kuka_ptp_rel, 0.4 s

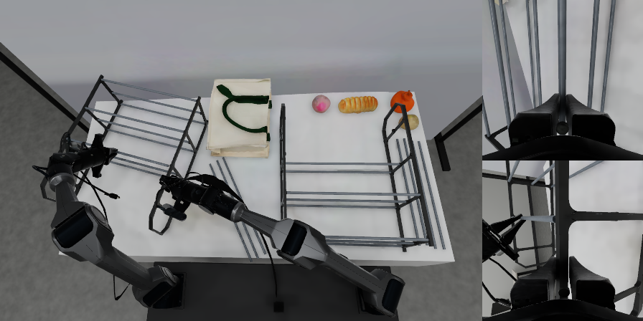R joints 60 152 -134 7 17 -101, 314 331 180, 39 79 -47, -13 -46 -88, 15. L joints 40 115 -88 -38 50 -13, 423 530 188, 57 -17 -80, -77 22 -60, 7. Camera 18 7 1084, 38 8 -92, 2 -100 -8

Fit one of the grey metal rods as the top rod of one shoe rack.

R: PTP_REL {A1 0.04, A2 0.43, A3 -0.45, A4 0.35, A5 -1.03, A6 -0.29}
R: GRIP(0.0)
L: PTP_REL {A1 -0.93, A2 -1.67, A3 3.39, A4 -0.96, A5 -1.20, A6 1.23}
L: GRIP(0.0)
